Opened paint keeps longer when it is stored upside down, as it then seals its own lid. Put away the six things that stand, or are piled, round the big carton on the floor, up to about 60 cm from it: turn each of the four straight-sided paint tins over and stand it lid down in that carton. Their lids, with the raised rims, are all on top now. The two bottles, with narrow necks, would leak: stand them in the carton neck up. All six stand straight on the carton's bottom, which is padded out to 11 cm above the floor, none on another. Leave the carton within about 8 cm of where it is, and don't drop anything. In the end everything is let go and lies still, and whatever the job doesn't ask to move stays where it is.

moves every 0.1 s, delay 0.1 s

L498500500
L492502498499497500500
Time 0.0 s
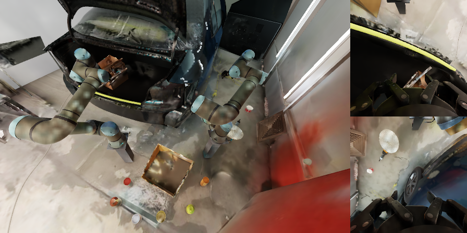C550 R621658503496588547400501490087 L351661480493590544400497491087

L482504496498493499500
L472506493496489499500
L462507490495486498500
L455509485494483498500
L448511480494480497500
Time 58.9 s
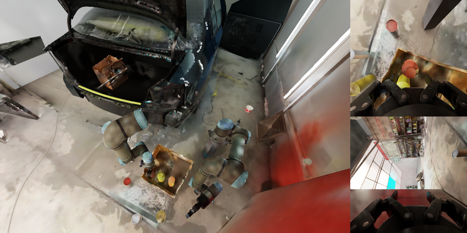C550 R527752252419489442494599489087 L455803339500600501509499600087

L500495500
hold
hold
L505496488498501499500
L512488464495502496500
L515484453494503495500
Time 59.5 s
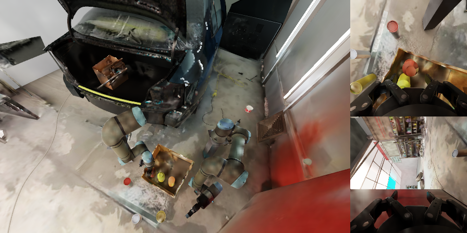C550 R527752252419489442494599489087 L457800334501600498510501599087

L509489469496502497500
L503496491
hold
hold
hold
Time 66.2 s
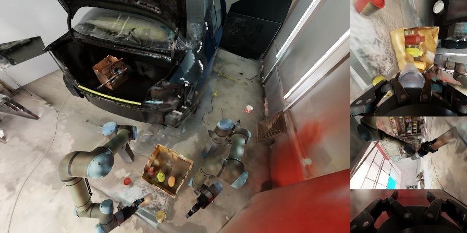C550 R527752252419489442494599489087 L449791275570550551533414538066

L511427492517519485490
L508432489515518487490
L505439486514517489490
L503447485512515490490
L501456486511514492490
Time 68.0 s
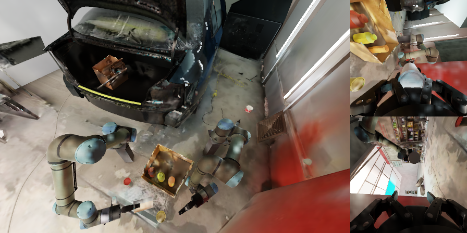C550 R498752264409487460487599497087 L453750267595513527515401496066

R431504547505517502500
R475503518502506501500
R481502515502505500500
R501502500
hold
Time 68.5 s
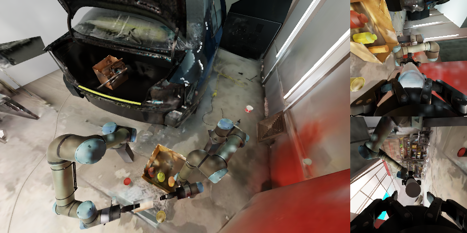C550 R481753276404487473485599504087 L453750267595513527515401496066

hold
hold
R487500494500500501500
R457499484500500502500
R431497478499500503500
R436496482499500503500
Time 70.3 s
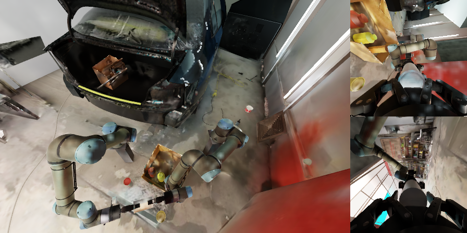C550 R460752269405483474482598503077 L453750267595513527515401496066

R500500500500500500460
R500500500500500500460
R500500500500500500460
R500500500500500500460
hold
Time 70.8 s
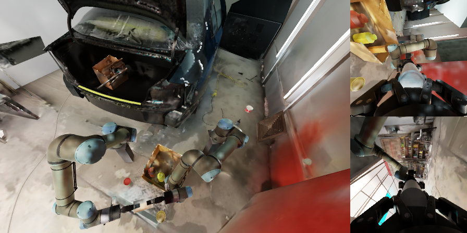C550 R460752269405483474482598503065 L453750266595513527515401496066

L500500500500500500521
L500500500500500500521
L500500500500500500521
L500500500500500500516
hold
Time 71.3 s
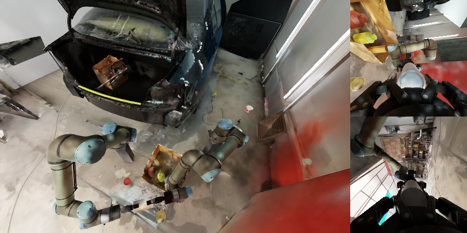C550 R460752269405483474482598503065 L453750266595513527515401496086

hold
hold
L483498495
L451493487
L437491485
L459495492
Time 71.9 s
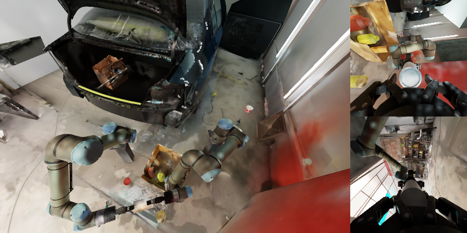C550 R460752269405483474482598503065 L443748263595514527515401496087

L487499499
hold
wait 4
R499501501501500498490
R496504504503500494490
R492508509505501488490
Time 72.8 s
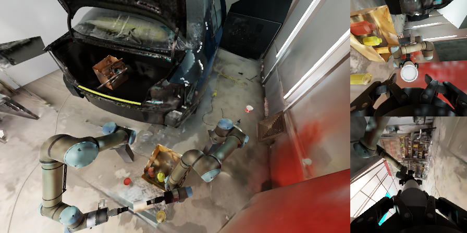C550 R460753269405485473484599504065 L436747262595513527515401496087

R489512517506502483490
R492519526508503477490
R499526537509504473490
R511531548510505469490
R524536559510507467490
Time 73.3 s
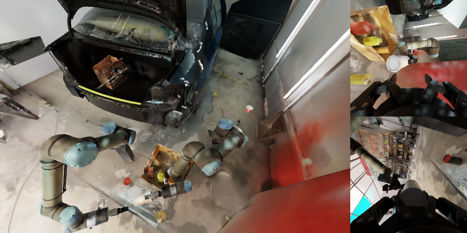C550 R458765283406526479523596518065 L436748262595513527515401496087

R539537568510509466490
R553536574510511467490
R566533577510511468490
R574529576510511470490
R575523570508511474490
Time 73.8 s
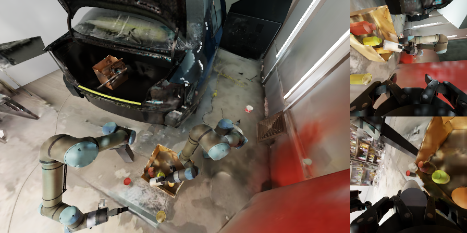C550 R480781313428569499567570525065 L436748262595513527515401496087

R569516560507510479490
R556510546505508484490
R535505528503505490490
R515501512501502496490
R503499503
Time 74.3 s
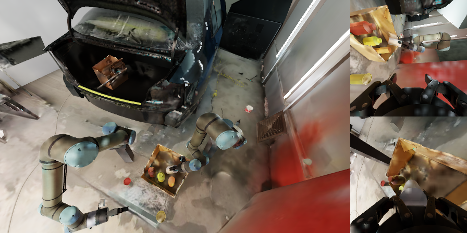C550 R506788336451586514587546521065 L436748262595513527515401496087

hold
R499498499
hold
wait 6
R497509504500502497490
R490532514497505488490
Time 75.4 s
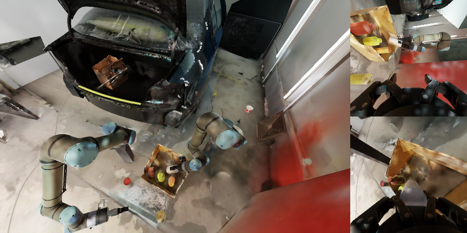C550 R505787336451586514587546521065 L436748262595513527515401496087

R484560528493511478490
R484577539489515470490
R489576541486518469490
R494563536485518473490
R498541524489513482490
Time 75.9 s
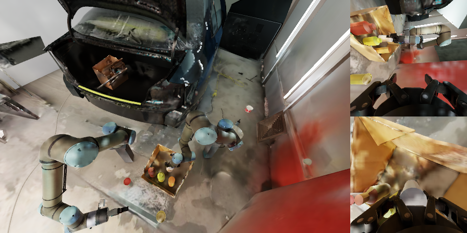C550 R499814350488599507599512498065 L436748262595513527515401496087

R501519511495506492490
R502505503
R502501500
R502501500
hold
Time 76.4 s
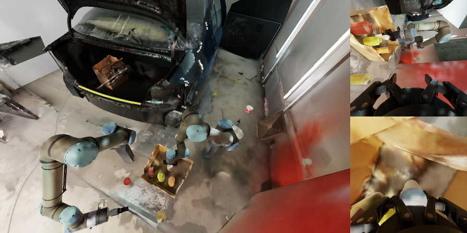C550 R499821354500600500599500489065 L436748262595513527515401496087

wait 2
R501502500
R500503500
R500504500
R499503500
R500503500
R499502500
R499503500
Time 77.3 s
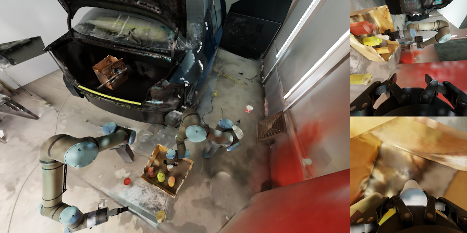C550 R499823354500600500599500489065 L436748262595513527515401496087

R499503500
R499503500
hold
hold
hold
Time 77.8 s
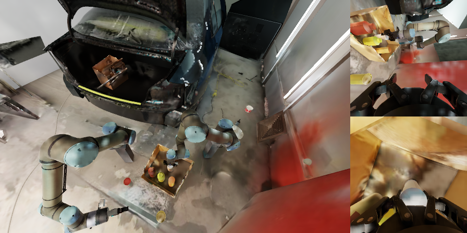C550 R499824354500600500599500489065 L436748262595513527515401496087

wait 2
R500500500500500500523
R500500500500500500523
R500494500500500500523
R500488500500500500516
R500483500
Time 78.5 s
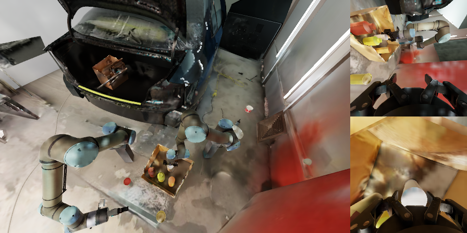C550 R499822354500600500599500489087 L436748262595513527515401496087

R500483500
R500483500
R500482500
R500482500
R500482500
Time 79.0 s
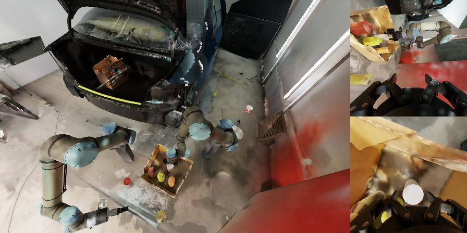C550 R499815354500600500599500489087 L436748262595513527515401496087

R500489500
R500495500
hold
hold
R489488483499497502500
R468460441498489506500
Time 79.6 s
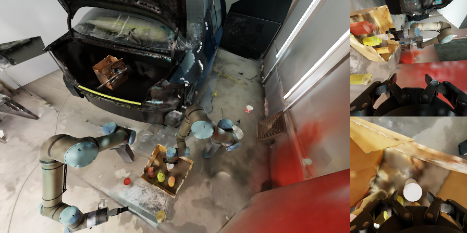C550 R499812354500600500599500490087 L436748262595513527515401496087

R455431400497482510500
R464430403497483509500
R485461447498491505500
R496489485
R500500500
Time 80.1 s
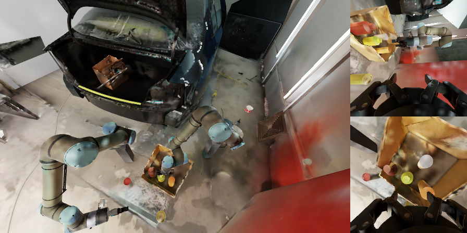C550 R486790323490599496599510508087 L436748262595513527515401496087

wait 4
R498502497
R493506487500499499500
R487513472
R484520456501497498500
R483527444501497497500
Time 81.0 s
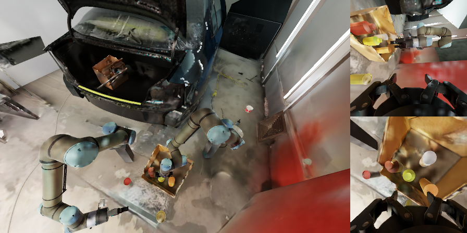C550 R483793316491599495599510510087 L436748262595513527515401496087

R484532435501496497500
R487537428501496497500
R493540423502495497500
R500542422502496496500
R507542425502496497500
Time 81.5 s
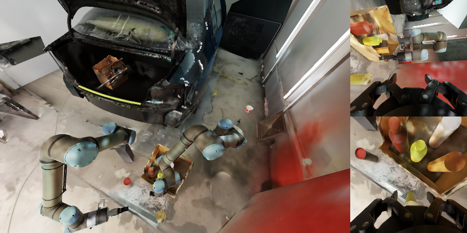C550 R477808285496600497599505516087 L436748262595513527515401496087

R512540430502496497500
R516537438502496498500
R517532450502497498500
R516525463
R511516478501499499500
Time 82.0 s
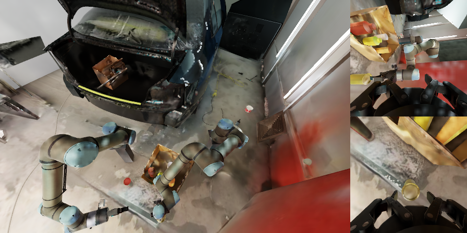C550 R483824256499600499598501522087 L436748262595513527515401496087

R506508490
R502503498
hold
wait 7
R497523499
R494565500
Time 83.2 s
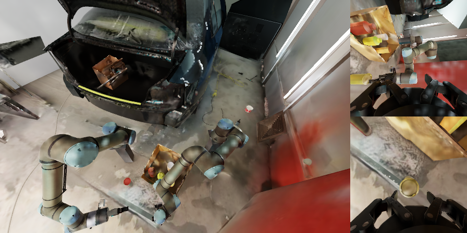C550 R485828252500600500597500522087 L436748262595513527515401496087

R494583502
R496554503
R499516502
hold
R499498500
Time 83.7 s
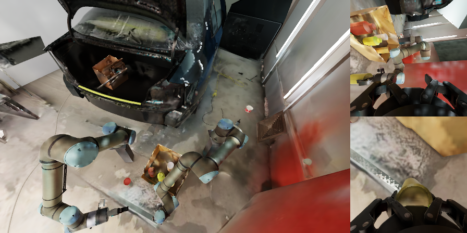C550 R484850253500600500597500522087 L436748262595513527515401496087

R499498500
R498498500
R498498499
R498498499
hold
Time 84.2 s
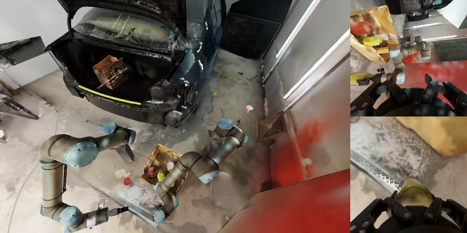C550 R484850253500600500597500522087 L436748262595513527515401496087

hold
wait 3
R500500500500500500460
R500500500500500500460
R500500500500500500460
R500500501500500500460
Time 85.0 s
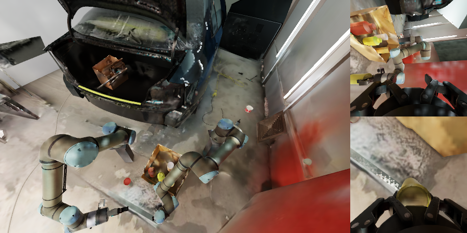C550 R483849253500600500597500522080 L436748262595513527515401496087

R500494500500500500460
R500488500500500500460
R500483500
R500483500
R500489500
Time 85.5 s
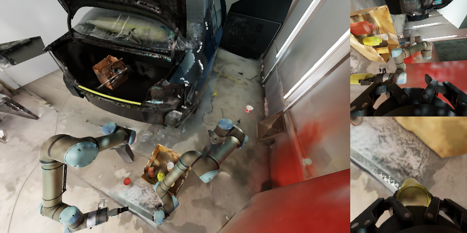C550 R483845253500600500597500522080 L436748262595513527515401496087

R500495500
hold
hold
hold
hold
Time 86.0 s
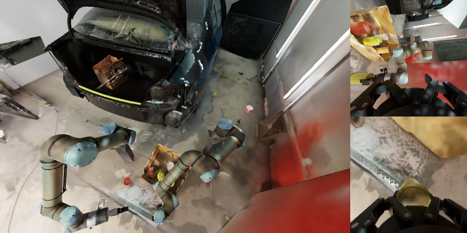C550 R484844253500600500597500522080 L436748262595513527515401496087

R499499499
R496499498499499502490
R492498496498498504490
R488496495497497507490
R485494493496496509490
R482491492496496511490
R479488490495495513490
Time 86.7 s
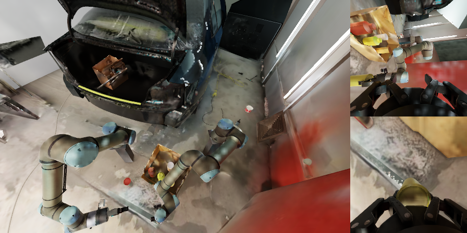C550 R478841250489599495596512527080 L436748262595513527515401496087

R478485490495495515490
R477481489494494517490
R476476489494494518490
R475472490493494520490
R476468492493495521490
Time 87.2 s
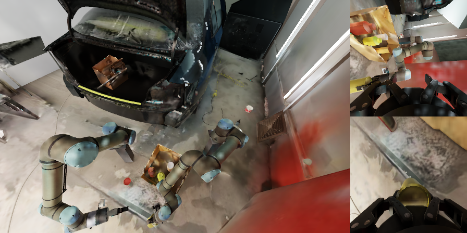C550 R466832246464592483586539532080 L436748262595513527515401496087

R478463494493496522490
R480458495494496522490
R483454498494496523490
R486451500494497524490
R490449504493498524490
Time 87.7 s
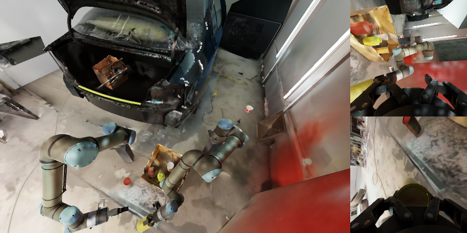C550 R457813244436571471564570531080 L436748262595513527515401496087

R493446507493499524490
R498445511494500523490
R501445514494501523490
R506446517494502522490
R508447520494502522490
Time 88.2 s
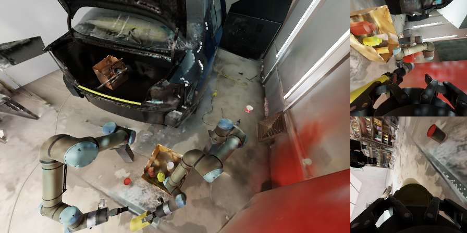C550 R456788250415539465533592522080 L436748262595513527515401496087

R512449521494503520490
R514452523494503519490
R517456524494503518490
R517460525495503517490
R518464524495504515490
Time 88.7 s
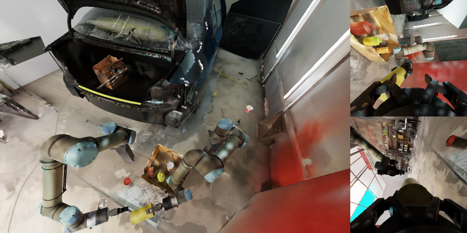C550 R461768259406511467507599513080 L436748262595513527515401496087

R517469523495504512490
R516473521495503511490
R514478518496503509490
R512483515497503508490
R509488511498502505490
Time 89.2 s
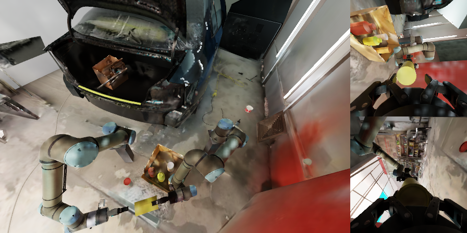C550 R468754270404490473488599505080 L436748262595513527515401496087

R507492506499501503490
R503498503
hold
hold
hold
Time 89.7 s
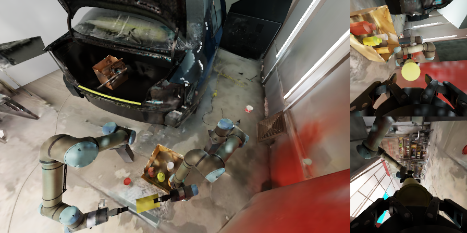C550 R470752272404487474486599504080 L436748262595513527515401496087

hold
L509500502
L525500506499500502500
L531500508
L521498506
L506499502
hold
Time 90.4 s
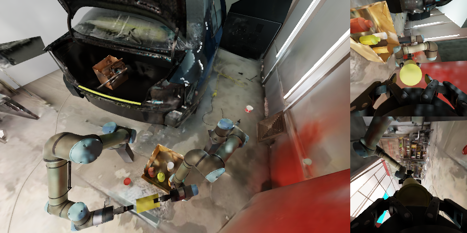C550 R470752272404487474486599504080 L444748265595515526517401496087

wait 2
L514502503
L537505509500499501500
L547506512
L530503508
L509501503
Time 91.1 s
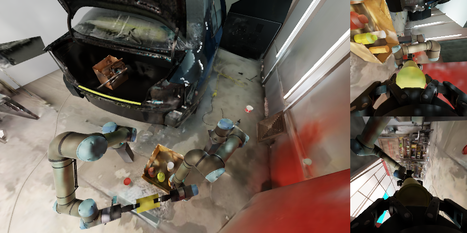C550 R470752272404487474486599504080 L456749268595516527518402497087

hold
hold
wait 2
L500500500500500500460
L500500500500500500460
L500500500500500500460
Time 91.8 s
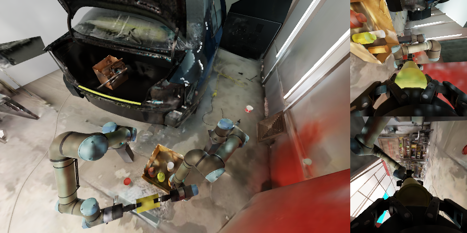C550 R470752272404487474486599504080 L456749268595516527518402497082

L500500500500500500460
L500500500500500500460
L500500500500500500460
hold
hold
R500501500500500500514
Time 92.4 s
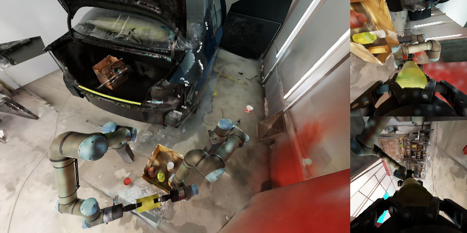C550 R470752272404487474486599504080 L456750268595516527518402497079

R500501500500500500507
R500501500500500500507
hold
hold
hold
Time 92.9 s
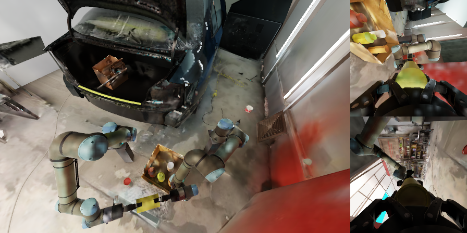C550 R470753272404487474486599504087 L456750268595516527518402497079

R518502504
R550506514
R562506519
R540501512
R511497504
R500497499
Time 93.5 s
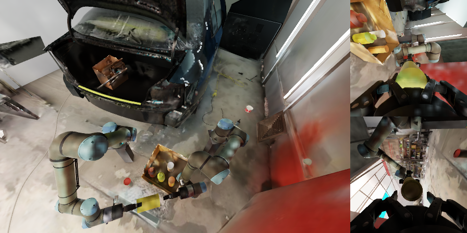C550 R487755277404487474486599504087 L456750268595516527518402497078

R499497500
R499498500
R499498500
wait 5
L504499507499498500490
L514497526495491502490
L527495555490480506490
L536494584484470509490
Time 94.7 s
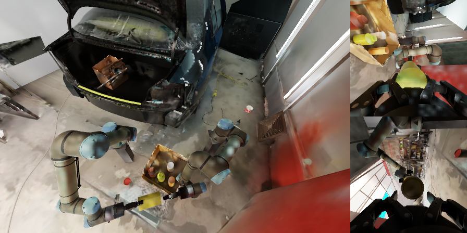C550 R487754277404487474486599504087 L461749276591520536520402504078

L536496605480463512490
L527500618476458513490
L513506621472455515490
L498510616468453515490
L485512603465454515490
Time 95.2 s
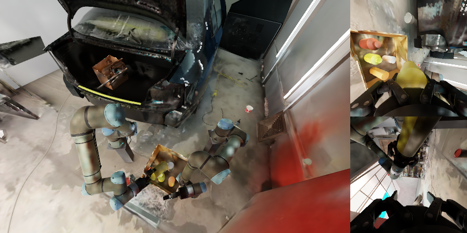C550 R487754277404487474486599504087 L470750329546558568519419556078

L476511585463456513490
L471509566463460511490
L471505548465465509490
L474501533468471506490
L479498522473477504490
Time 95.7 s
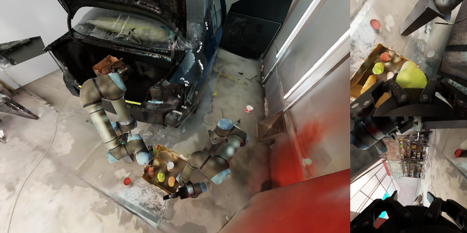C550 R487754277404487474486599504087 L458753358498593536482464592078

L485496513479483502490
L491497506487490501490
L496498502494496500490
hold
hold
